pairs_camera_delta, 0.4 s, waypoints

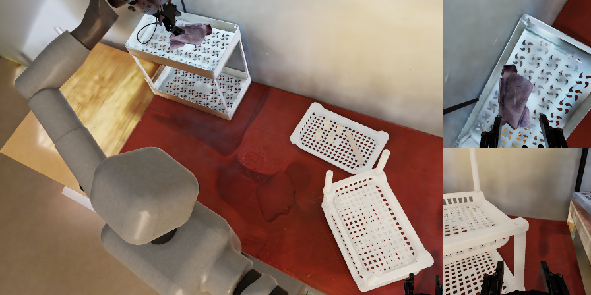R 524 340 980, 22 -85 48, 96 9 -27, 52. L -133 -392 1186, 44 5 89, 18 97 -15, 54. Camera 1240, -20 -43 -88

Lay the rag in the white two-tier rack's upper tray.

done
